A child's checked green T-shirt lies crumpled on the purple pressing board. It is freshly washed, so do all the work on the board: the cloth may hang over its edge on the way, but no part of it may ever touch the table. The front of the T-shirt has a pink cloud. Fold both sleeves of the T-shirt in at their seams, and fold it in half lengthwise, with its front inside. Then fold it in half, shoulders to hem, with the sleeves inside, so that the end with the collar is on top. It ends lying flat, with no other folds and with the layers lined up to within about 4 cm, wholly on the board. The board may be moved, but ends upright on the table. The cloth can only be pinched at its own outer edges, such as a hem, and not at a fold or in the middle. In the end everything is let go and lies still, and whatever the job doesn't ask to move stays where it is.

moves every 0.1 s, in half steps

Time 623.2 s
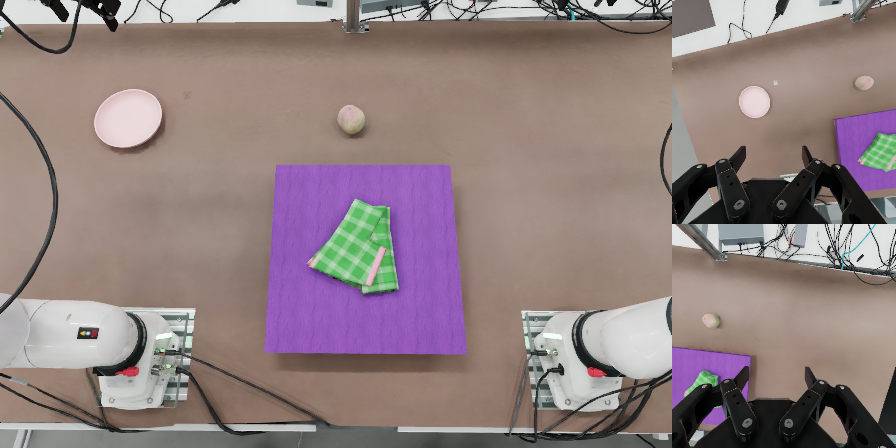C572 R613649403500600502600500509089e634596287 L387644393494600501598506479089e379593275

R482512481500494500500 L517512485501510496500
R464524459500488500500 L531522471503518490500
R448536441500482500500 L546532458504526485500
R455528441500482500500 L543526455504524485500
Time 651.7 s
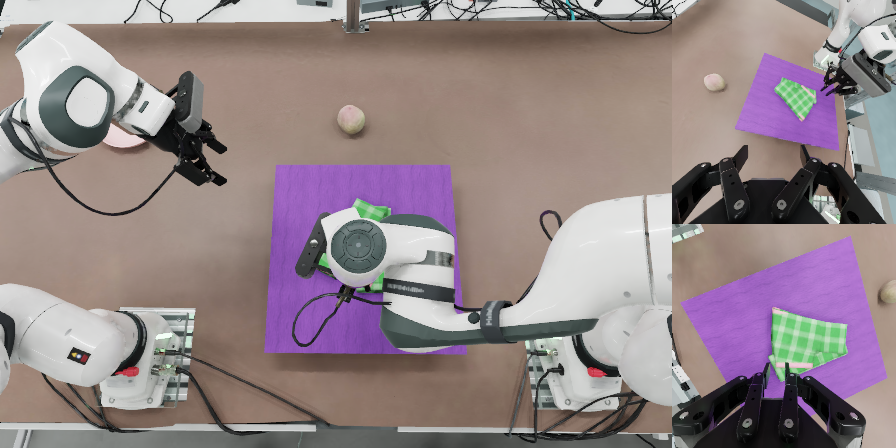C572 R507712293500599511540490591028e614596269 L443684340554583485514474405084e369594241

R493584505507474498500
R497572508506480499500
R497552510504486498500
R496542512504490501500
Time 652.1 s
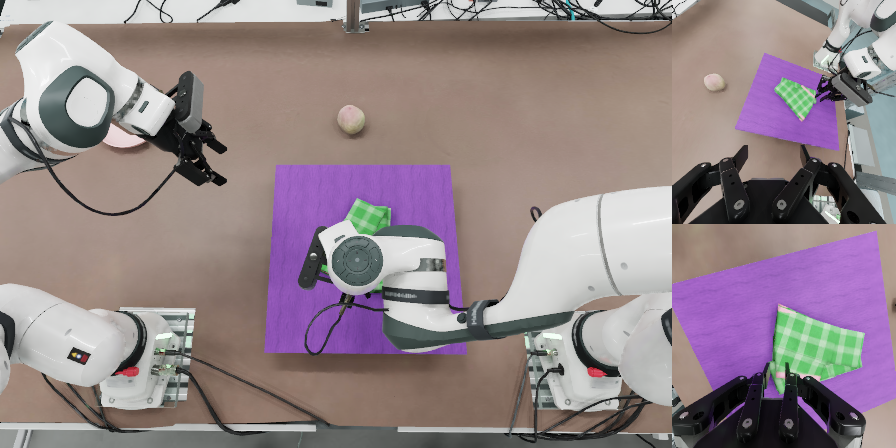C572 R507723292500599512533489594028e610598273 L443684340554583485514474405084e369594241

R499534514504492501500
R500530516504494501500
R502528514
R502522514
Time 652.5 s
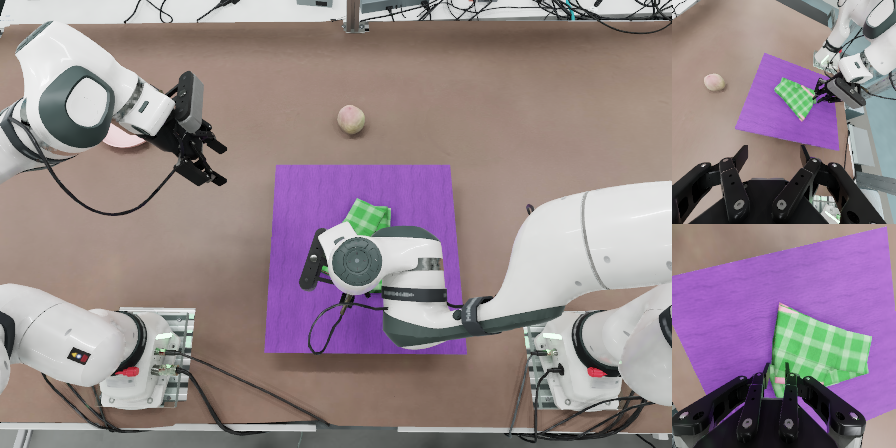C572 R507727293500599512531489594028e608599274 L443684340554583485514474405084e369594241

R500520513
R500520513
R500522513
R500524513
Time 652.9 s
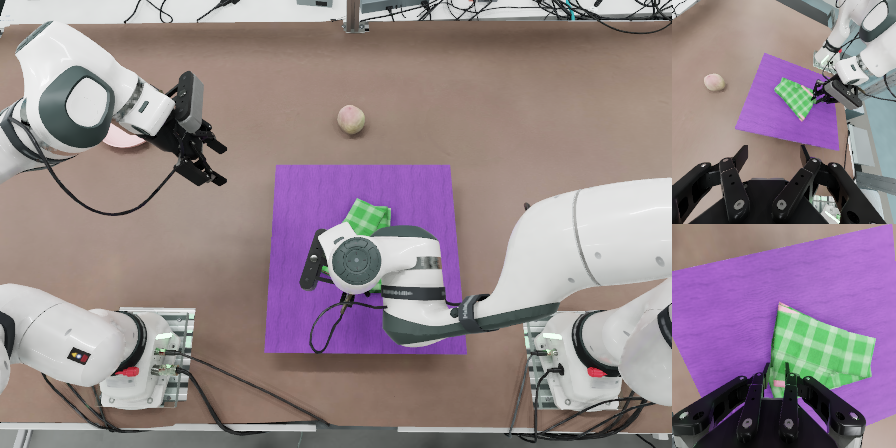C572 R507729293500599512530489595028e607600276 L443684340554583485514474405084e369594241

R500518510
R501514508
R499508507
R499504507
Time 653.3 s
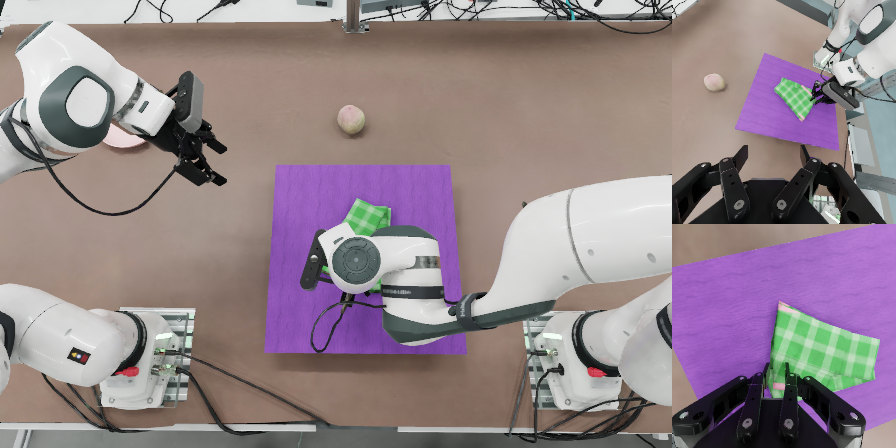C572 R507731294500599511530489595028e606600276 L443684340554583485514474405084e369594241

R501504508
R501504508
R501504506
R500504503
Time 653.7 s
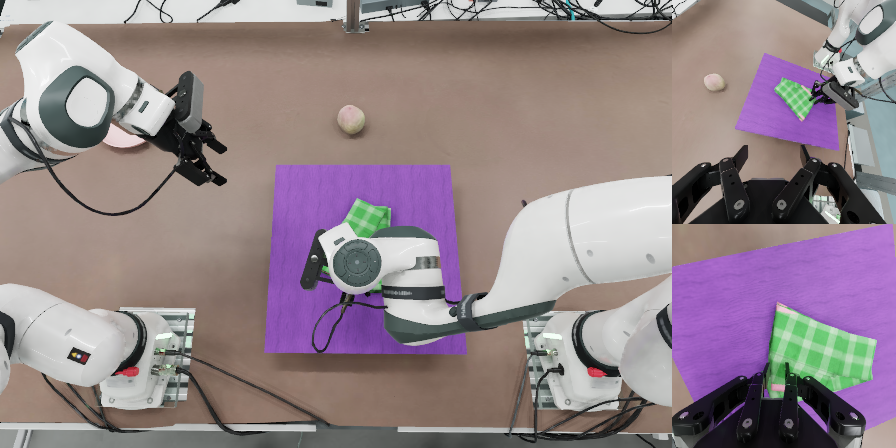C572 R506731294499599513530487594028e606600276 L443684340554583485514474405084e369594241

hold
hold
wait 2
R498502499
R497504498
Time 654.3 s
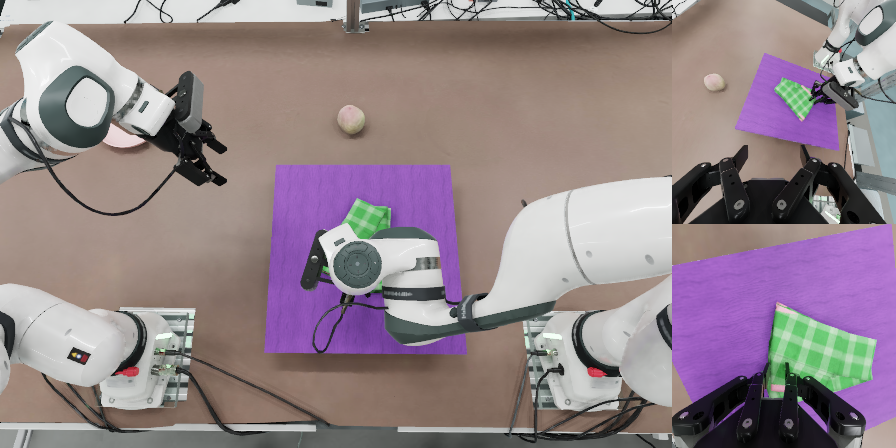C572 R506731294499599514530487594028e606600276 L443684340554583485514474405084e369594241

R498504496500500500473
R497502498500500500473
R497500498500500500474
R498500499500500500489
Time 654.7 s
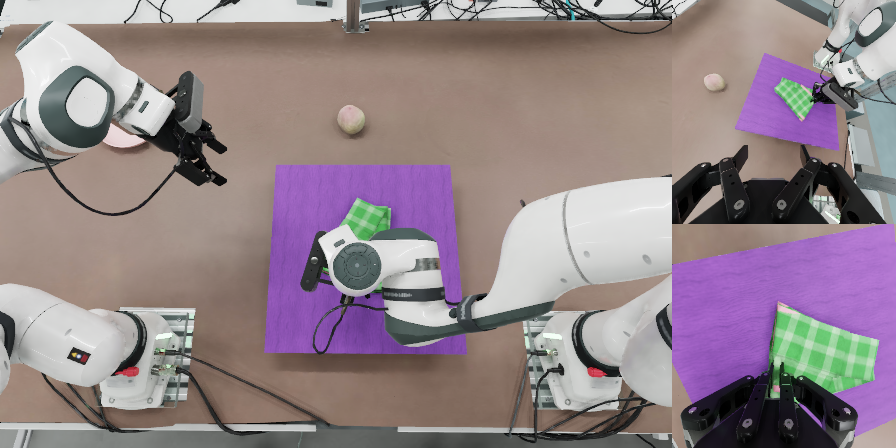C572 R506732294499599514530487594012e605600276 L443684340554583485514474405084e369594241

R497498500500500500489
R497498500500500500489
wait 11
R506472505497514500490
R511444512493528502490
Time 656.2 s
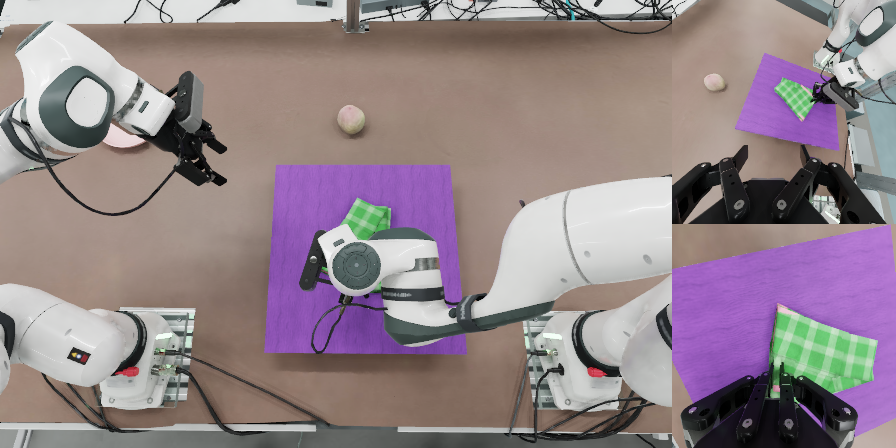C572 R505731294499599514533487594012e606600276 L443684340554583485514474405084e369594241

R516436512492530501490
R525414517490536503490
R532400518489540504490
R533410513490534503490
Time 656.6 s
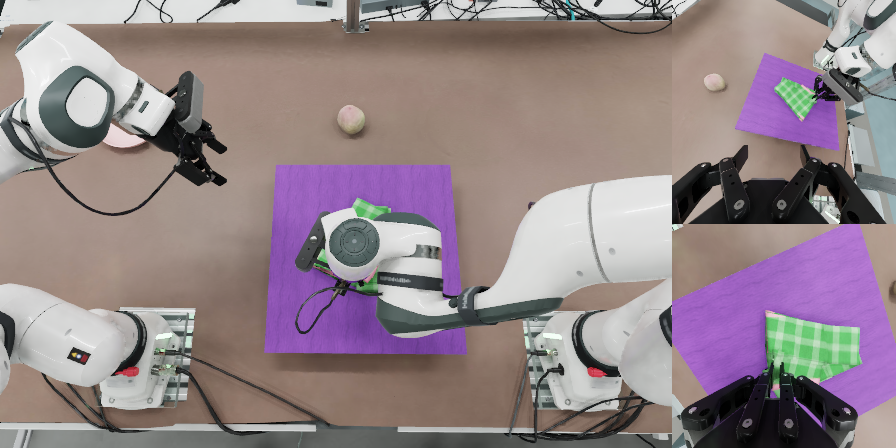C572 R505721297499600510548492587012e609598274 L443684340554583485514474405084e369594241

R536404513490536503490
R537402511489540504490
R533416506489536504490
R535412510489536501490
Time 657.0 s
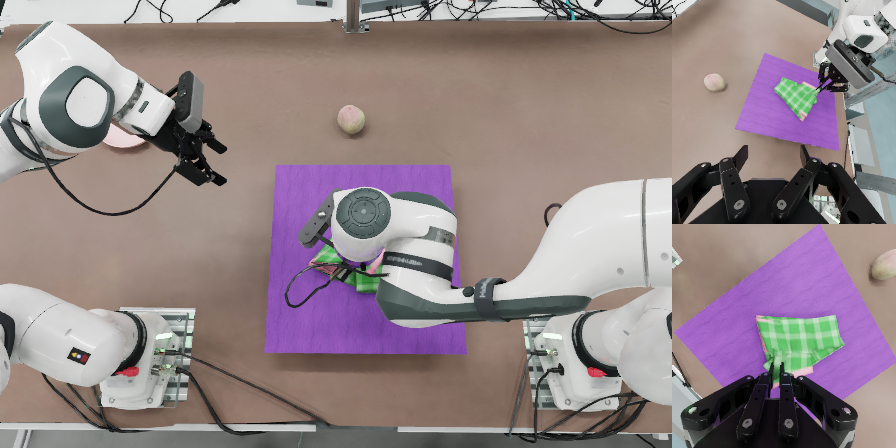C572 R508709300498600506563496578012e615596270 L443684340554583485514474405084e369594241

R537408511490538500490
R535410510488536498490
R533402510488536498490
R534400512488538498490
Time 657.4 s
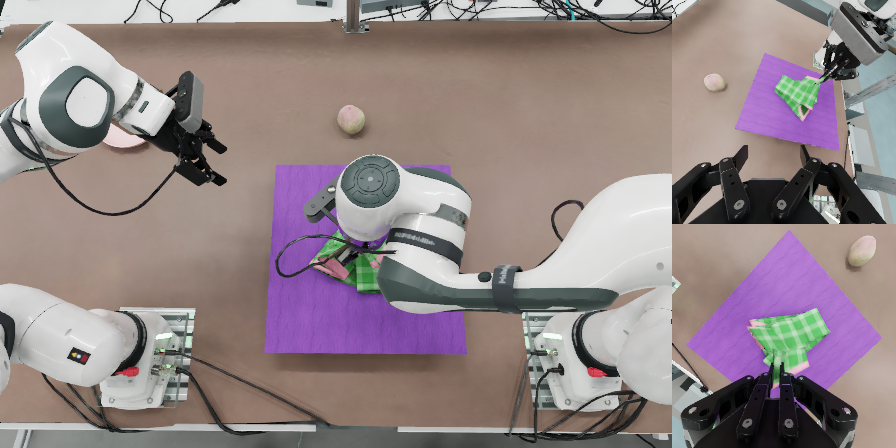C572 R511698303501600504575497566012e619594267 L443684340554583485514474405084e369594241

R533402510488536498490
R533398510488538498490
R531398509487538497490
R531400506487536497490
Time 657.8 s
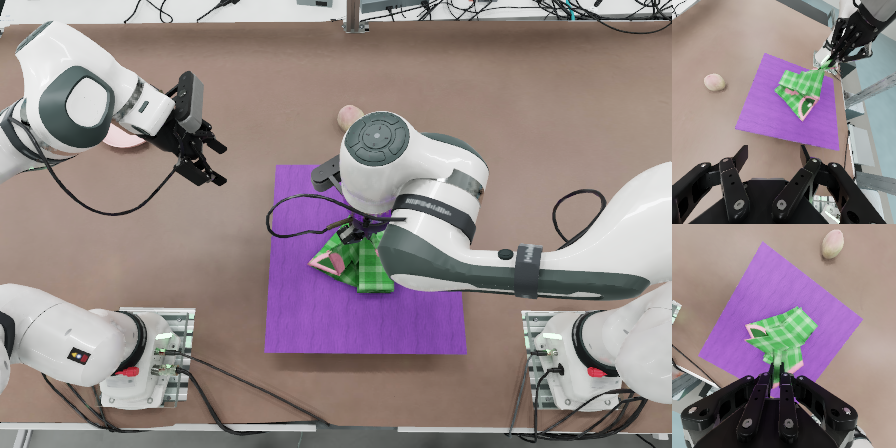C572 R514686307503600501585497553012e622593266 L443684340554583485514474405084e369594241

R529400508486536499490
R529398508484536500490
R528402507484536500490
R528400507483536502490
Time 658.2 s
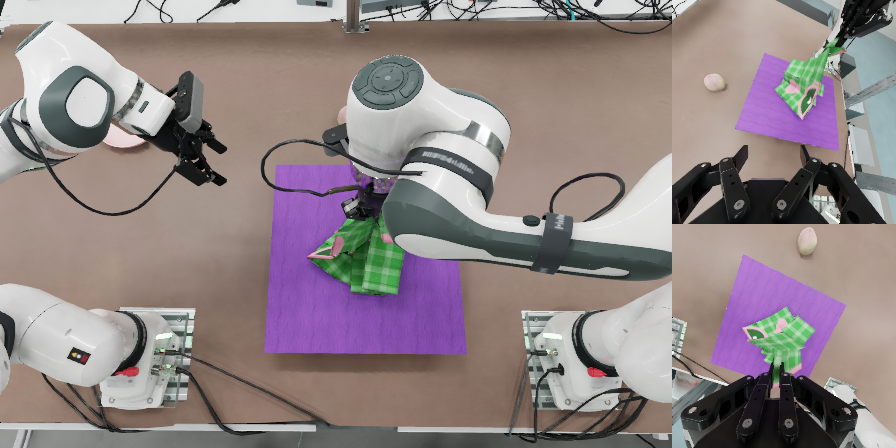C572 R517671311504600497594497534012e623593266 L443684340554583485514474405084e369594241

R528398504483536502490
R526402503483534502490
R525400504482534504490
R525398504482536504490
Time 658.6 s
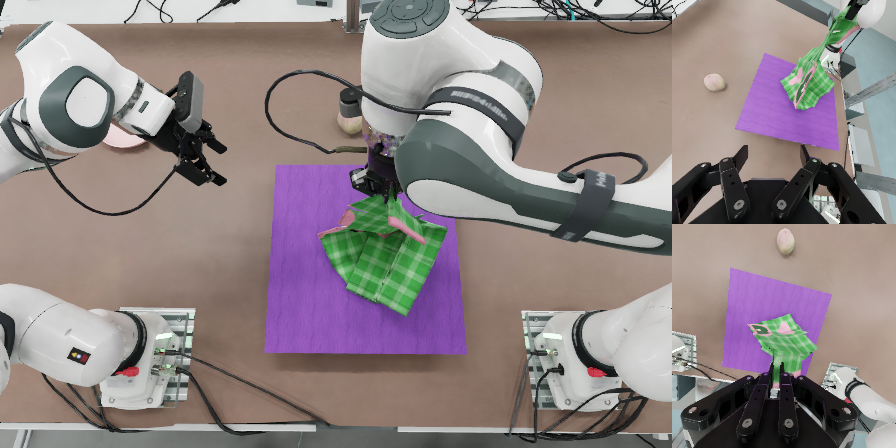C572 R521660315504600492598497519012e624593267 L443684340554583485514474405084e369594241

R522402505482534504490
R523400506482534504490
R522400505481534505490
R519406505481532505490
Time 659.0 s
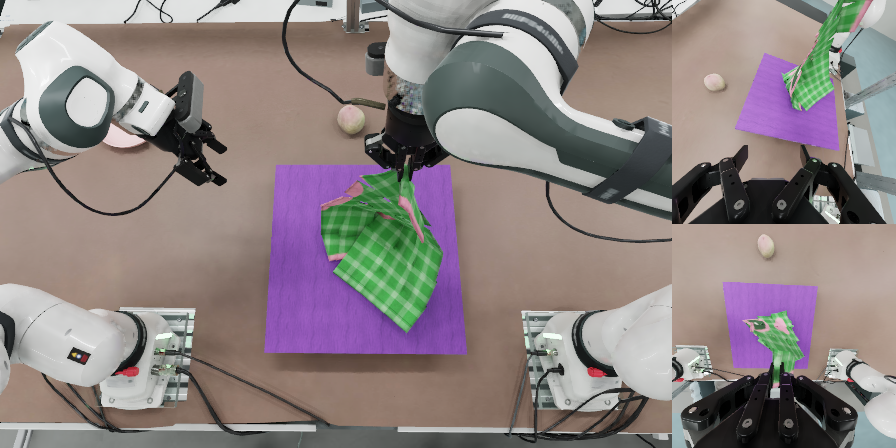C572 R526644319502599486600498498012e624593268 L443684340554583485514474405084e369594241

R519408508479534507490
R523408510478534508490
R519418508477530510490
R523418510477530510490
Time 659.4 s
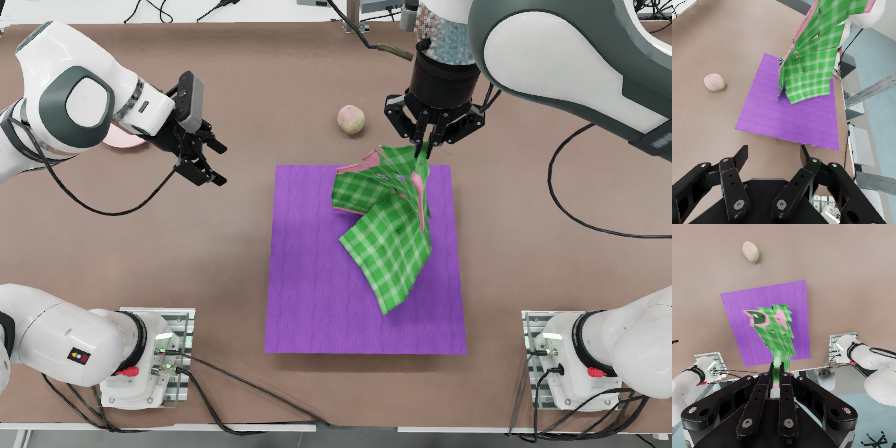C572 R531633322497598481598499480012e625593270 L443684340554583485514474405084e369594241

R525416510477532510490
R521420506478530511490
R522418507478530511490 L529502490499502494500
R524416509478530511490 L557504476499504489500
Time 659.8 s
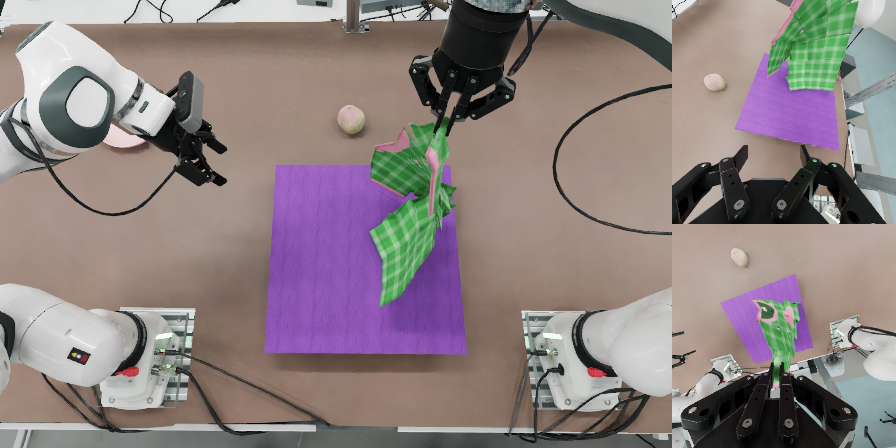C572 R536623326491596475593499463012e626593272 L443684340554583485514474404084e369594241

R524418509478528511490 L579506468498504483500
R523422510480530512490 L599506462499506479500
R521426512482530514490 L605508461499506476500
R520432511483528515490 L601506463499506476500
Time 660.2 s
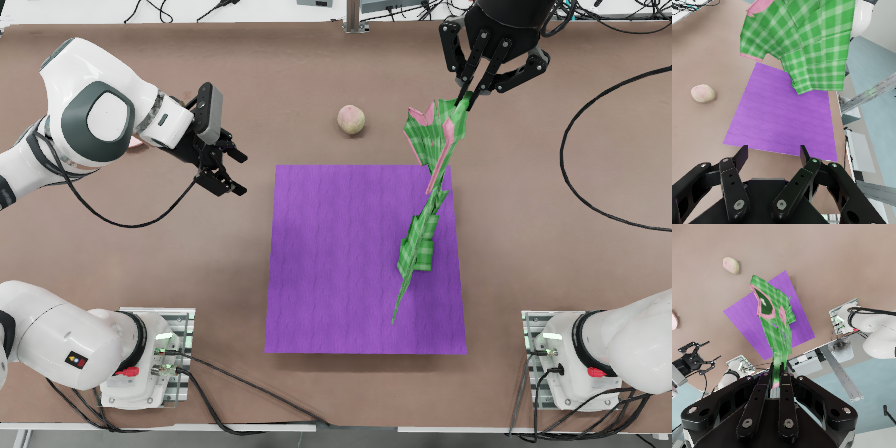C572 R541614329485595472586499449012e627593274 L453685335559579484510473404084e368593241

R526430513485534516490 L573506476499504482500
R529430515484538518490 L547504489497504488500
R523442506486528514490 L528502500497502490500
R524444501488526516490 L522500505498502493500
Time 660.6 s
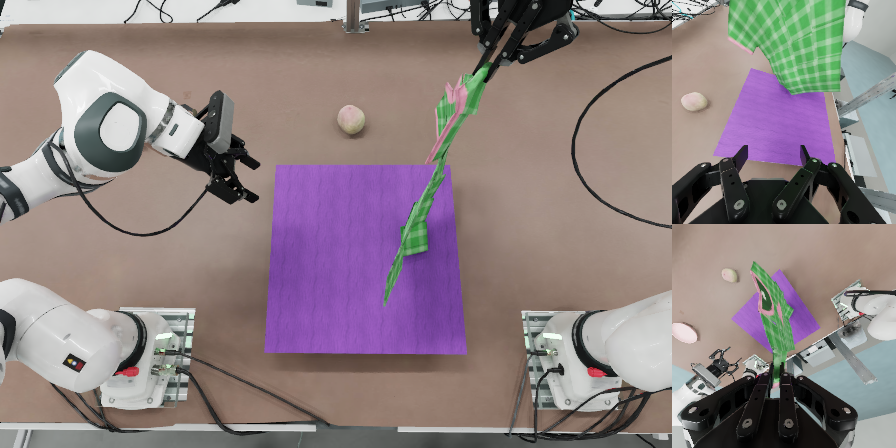C572 R546606335474592471574499433012e629593275 L460685332562576483507473404084e367593242

R522446495489524514490 L522500505498500493500
R521448493489524514490 L520500503498500493500
R520450491492520514490 L518502504497500495500
R514460486493512512490 L515506504
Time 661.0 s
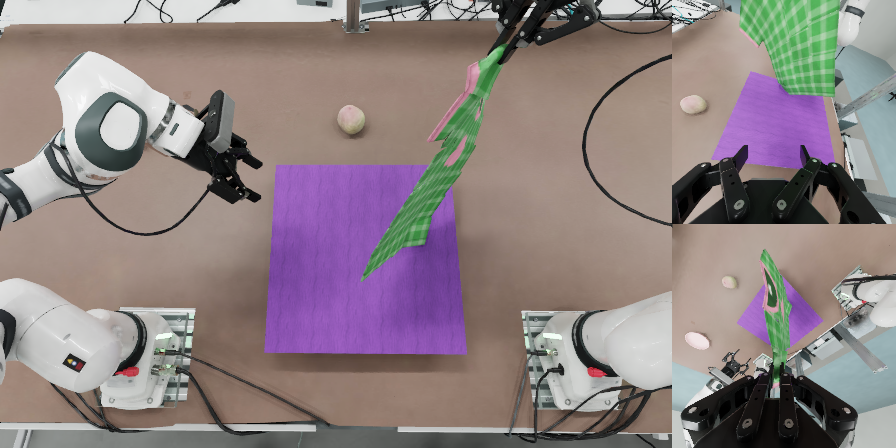C572 R549602338468591472565499424012e630593274 L461685332564575483507473404084e368593242

R510464485493510512490 L510504503
R506466482493508512490 L508500503
R507466485493508512490 L505496504
R508466486494508513490 L503492505
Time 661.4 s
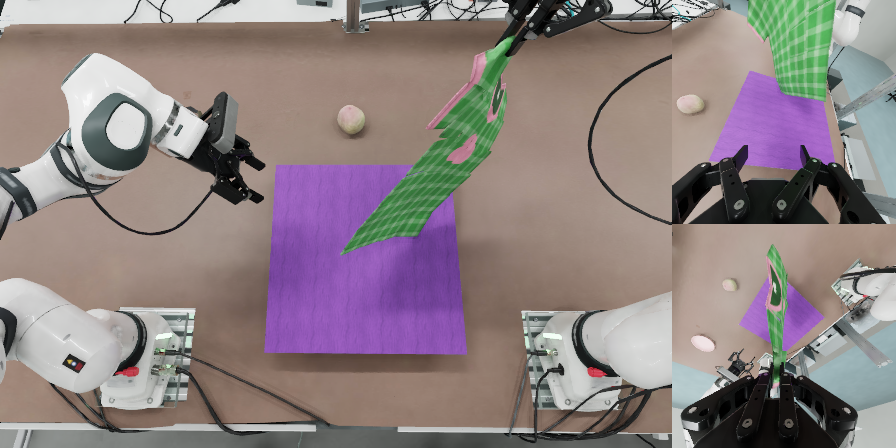C572 R551600339465590472560499420012e631593274 L462686332564574482506472404084e368593244

R508464486494510513490 L502492504
R507464485496510512490 L502496501
R504468482496506512490
R499472479497502510490
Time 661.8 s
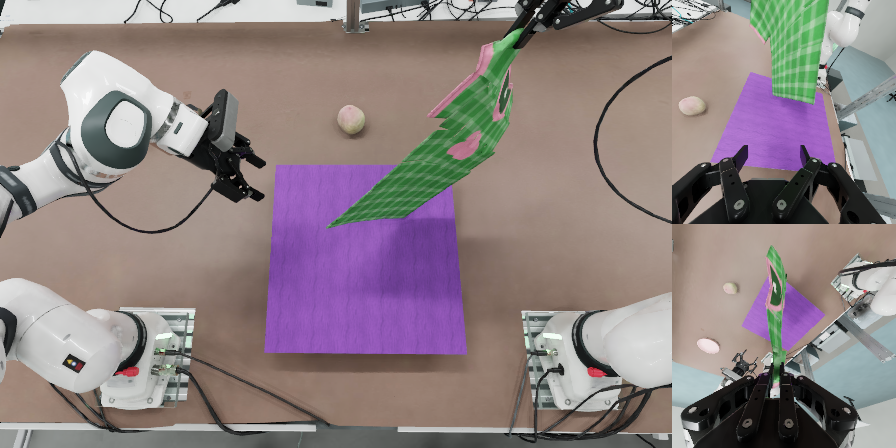C572 R553598340463589473556498417012e632593273 L462685332565574483506472404084e369593244

R496476479497500510490
R496478479497498510490
R496478479497498510490
R496478479497498510490
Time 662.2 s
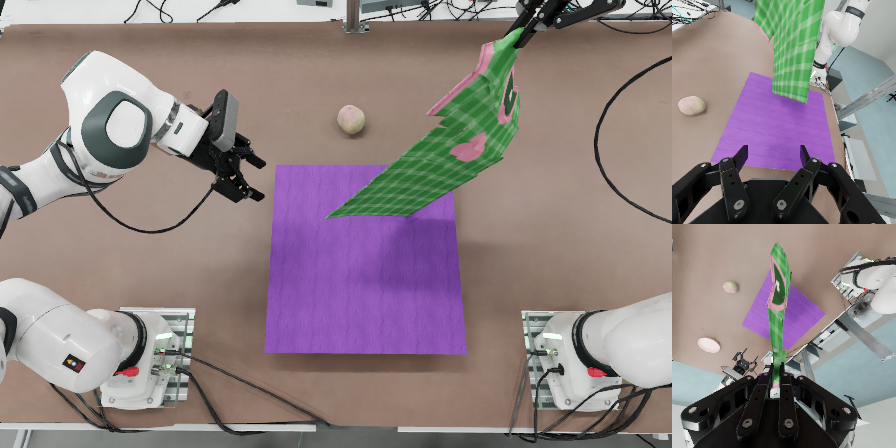C572 R552598340463589473556498417012e632593273 L462685332565574483506472404084e369593244

R498480483498498509490
R501488486499498507490
R500496490
R501504493
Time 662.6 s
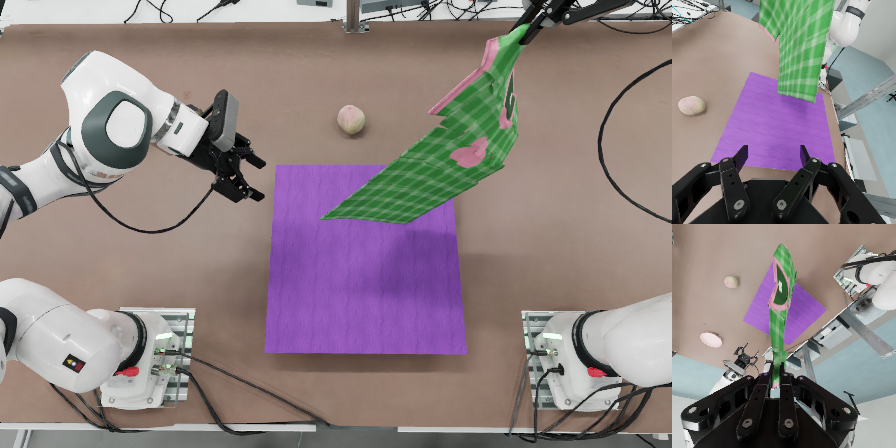C572 R552594338459587473556500417012e633592272 L462685332564574482506472404084e369593244

R500508497
R498508499
R499506502
hold
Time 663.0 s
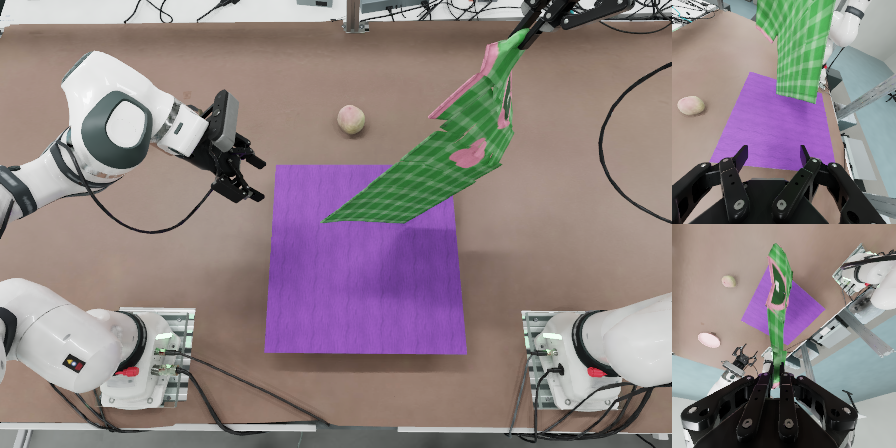C572 R552595337459587472556499417012e633592271 L462685332564574482506472404084e369593244

hold
R498498503
R498498503
R498498503
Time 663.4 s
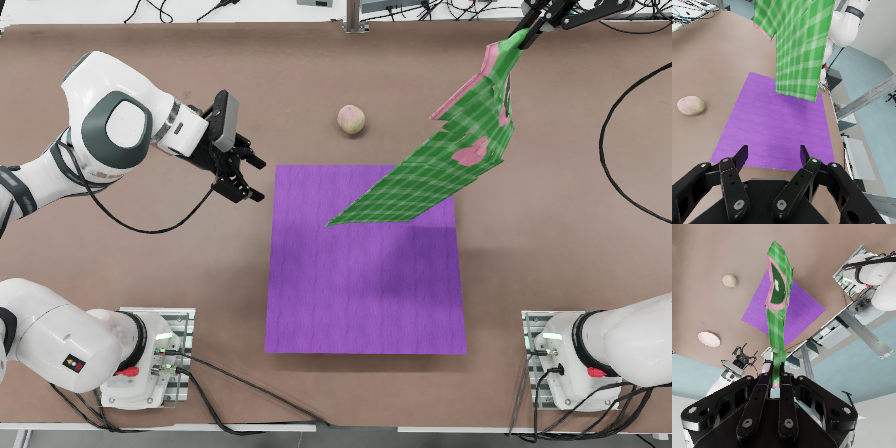C572 R552595337459587472557500418012e633592271 L462686332564574482506472404084e369593244

hold
hold
hold
hold
